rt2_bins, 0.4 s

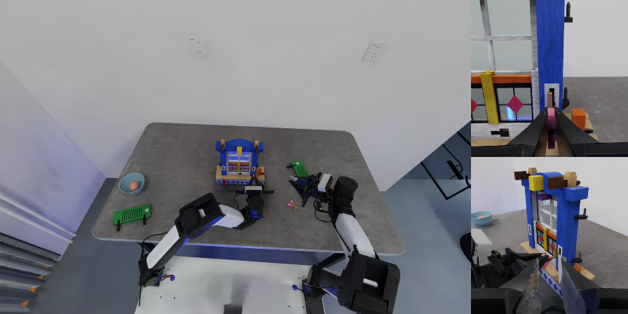R 326 -214 242, 54 83 -13, 84 -55 -3, 17. L 403 -70 135, 100 4 0, 4 -100 1, 6. Camera -105 -5 890, 64 3 -77, 5 -100 1

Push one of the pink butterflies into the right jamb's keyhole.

0 128 128 128 128 128 128 204 134 128 128 128 128 128 255
